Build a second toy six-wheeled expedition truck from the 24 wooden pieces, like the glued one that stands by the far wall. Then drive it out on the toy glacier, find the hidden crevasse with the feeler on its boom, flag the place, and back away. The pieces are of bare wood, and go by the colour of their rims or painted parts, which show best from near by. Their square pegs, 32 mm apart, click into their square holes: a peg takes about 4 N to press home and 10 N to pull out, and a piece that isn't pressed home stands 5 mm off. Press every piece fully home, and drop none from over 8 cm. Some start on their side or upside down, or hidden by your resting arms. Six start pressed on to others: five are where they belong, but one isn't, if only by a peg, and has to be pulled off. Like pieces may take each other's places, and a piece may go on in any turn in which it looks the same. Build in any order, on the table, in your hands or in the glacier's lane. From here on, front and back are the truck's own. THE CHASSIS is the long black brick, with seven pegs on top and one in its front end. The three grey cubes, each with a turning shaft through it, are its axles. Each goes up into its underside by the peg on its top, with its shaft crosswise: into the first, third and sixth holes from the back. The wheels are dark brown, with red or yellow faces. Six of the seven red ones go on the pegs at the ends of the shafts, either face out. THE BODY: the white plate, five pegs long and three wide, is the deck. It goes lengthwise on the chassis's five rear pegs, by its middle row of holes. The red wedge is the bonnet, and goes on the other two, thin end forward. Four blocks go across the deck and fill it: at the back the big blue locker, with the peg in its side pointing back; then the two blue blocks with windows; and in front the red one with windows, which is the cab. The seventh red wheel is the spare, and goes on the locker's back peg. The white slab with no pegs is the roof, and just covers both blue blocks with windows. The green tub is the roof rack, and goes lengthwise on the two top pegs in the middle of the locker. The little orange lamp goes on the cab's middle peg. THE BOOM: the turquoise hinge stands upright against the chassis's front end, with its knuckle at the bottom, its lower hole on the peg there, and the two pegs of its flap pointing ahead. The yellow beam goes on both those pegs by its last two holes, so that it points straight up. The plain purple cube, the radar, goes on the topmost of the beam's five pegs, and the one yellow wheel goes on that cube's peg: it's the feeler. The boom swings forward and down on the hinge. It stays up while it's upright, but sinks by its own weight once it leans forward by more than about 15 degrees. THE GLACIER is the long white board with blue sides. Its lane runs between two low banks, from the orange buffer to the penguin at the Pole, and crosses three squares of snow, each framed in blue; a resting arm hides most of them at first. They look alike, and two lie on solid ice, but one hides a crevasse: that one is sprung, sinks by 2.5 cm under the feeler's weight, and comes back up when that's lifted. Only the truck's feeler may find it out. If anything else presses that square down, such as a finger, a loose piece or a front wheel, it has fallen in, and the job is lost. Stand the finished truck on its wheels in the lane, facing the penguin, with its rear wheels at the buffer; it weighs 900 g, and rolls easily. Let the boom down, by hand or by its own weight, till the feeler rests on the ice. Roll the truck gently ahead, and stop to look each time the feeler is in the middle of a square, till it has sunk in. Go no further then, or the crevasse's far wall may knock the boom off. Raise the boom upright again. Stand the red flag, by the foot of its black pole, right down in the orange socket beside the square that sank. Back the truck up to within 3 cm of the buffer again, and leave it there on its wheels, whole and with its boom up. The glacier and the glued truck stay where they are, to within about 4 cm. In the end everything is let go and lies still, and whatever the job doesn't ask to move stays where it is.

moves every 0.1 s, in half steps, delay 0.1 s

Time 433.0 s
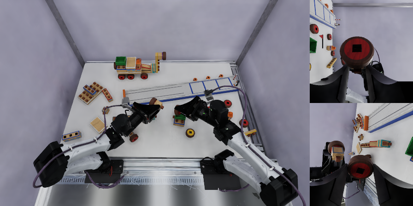C559 R520687348429525566542590512051 L498681348566499575499400499031

R423462500508484521490
R450478507508492511490
R474470509512498509490
R492450506517502513490
R496448505517502513490
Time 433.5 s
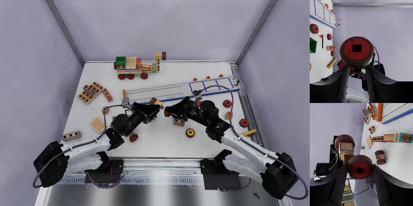C559 R508687346422521558534593511051 L498681348566499575499400499031

R495450504516500511490
R494452502517498510490
R496454501517498510490
R496460501513498508490
R497470500509498506490
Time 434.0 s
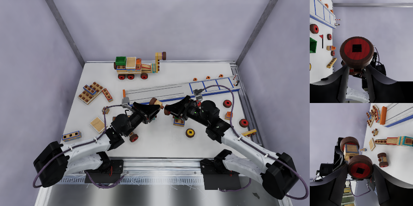C559 R508684347422516560531594515051 L498681348566499575499400499031

R498482501507498502490
R499496498
R499504498
R500508500
R500508500
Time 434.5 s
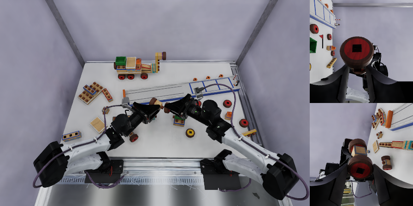C559 R508680347421511560528594519051 L498681348566499575499400499031

R500508500
R500508500
R500508500
R500506500
R500506500
R500506500
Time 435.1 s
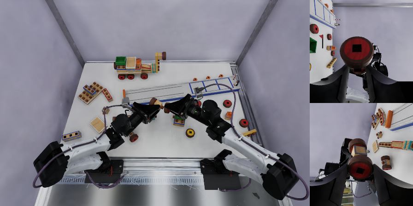C559 R508680347421511560529594520051 L498681348566499575499400499031

R500506500
R501506502
R501506502
R500506500
R500506500
R500504500
R501504502
R498500501
R496496501500498497490
R492494503
R489492506
R489486506 L506500491500506500490
R491482504504500502490 L514500482500512500490
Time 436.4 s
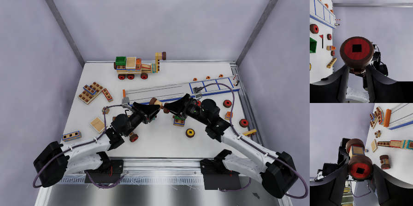C559 R507681348421514559530594518051 L498681348566499575499400499031

R494490502504500502490 L513492483500512497490
R494500499503502500490 L509486486504510495490
R494510499500500497490 L509474486506510491490
R496518498496500495490 L509464486506510488490
R498524497495500494490 L508458484508510484490
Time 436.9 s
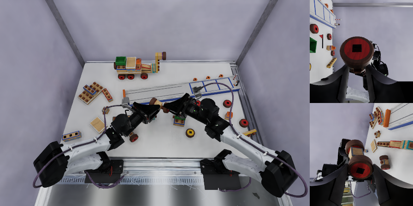C559 R507681348421514560531593518051 L498681348566499575499400499031

R496530495494500492490 L508450484510510483490
R493520490496498495490 L508462487508508487490
R488510484499496498490 L507474490506508491490
R486506481499492498490 L507480490504506492490
R485502476500490500490 L507486492504506495490
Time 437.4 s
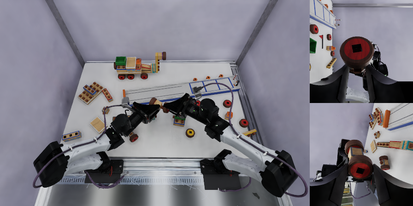C559 R506681348421515560531593518051 L497681348565498576499400499031

R486502478498490501490 L508486491504506495490
R486502478498488501490 L507484492504506495490
R489504481503500508490 L509484488502508493490
R489506486508510514490 L509482486502510493490
R489508488511520522490 L511482484502512493490
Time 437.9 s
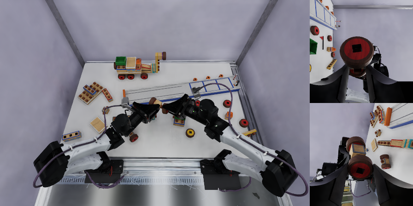C559 R505681347421513559530593519051 L497681349564499577499400499031

R492514493512526526490 L513482480504514495490
R498512504512532526490 L516480478504516492490
R499512506510534527490 L518478474504516492490
R500506510511534529490 L522484469504520495490
R503502510510532527490 L525488464502524496490
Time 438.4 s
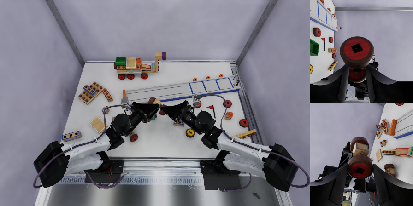C559 R503682345429497571521595525051 L496682350563500578500400500031

R506498511509526523490 L530490460502526496490
R509496508505518516490 L536490451502532496490
R509494506503512510490 L540492446502536496490
R508492504502508509490 L542492442503538498490
R508492504498498501490 L543494441502538499490
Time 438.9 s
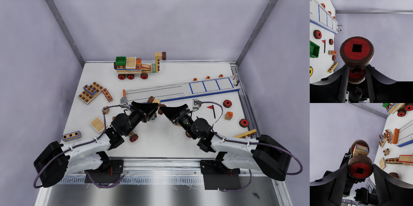C559 R502682347438488577516595527051 L495681351561500579500400499031

R508490504495490494490 L542498442502538499490
R507492502495490494490 L542500442500536500490
R504492502494492495490 L541500445500536500490
R497494502494496499490 L536500448500532500490
R498496504 L536500448500532500490
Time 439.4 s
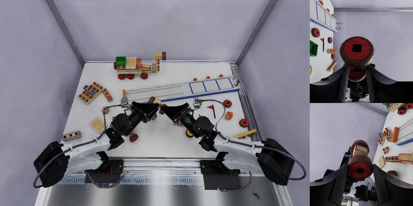C559 R504682346435490575517595527051 L496681350563499578499400499031

R498496504 L536500448500532500490
R498496504 L536500448500532500490
R498496504 L536500448500532500490
R498494504 L536500448500532500490
R503498500498500501490 L527500463500524500490
R508500497 L520500473500518500490
R509500496500500500490 L518500474500516500490
R512500493 L515500479500514500490
R514502492 L509500486500508500490
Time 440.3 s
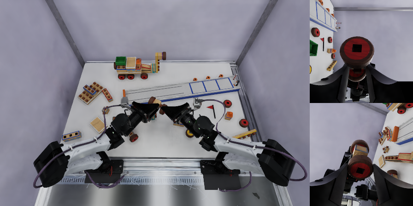C559 R504682346434491575517595526051 L496681350563499578499400499031

R515500494496508495490 L509500486500508500490
R517500493493514490490 L508502487500508500490
R515504494488522484490 L507500490500506500490
R513498498486526481490 L506502491
R515494504486530478490 L504502492
